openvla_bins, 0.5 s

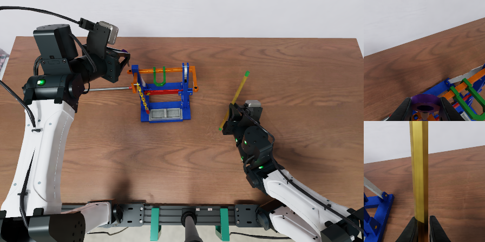R 170 -46 697, -15 -81 57, 97 -2 23, 11. L -163 -182 576, 46 -50 73, 87 43 -25, 24. Camera 796, 1 -34 -94

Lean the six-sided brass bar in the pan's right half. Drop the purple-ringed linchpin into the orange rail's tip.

122 141 116 151 134 106 0 115 122 145 134 132 127 0
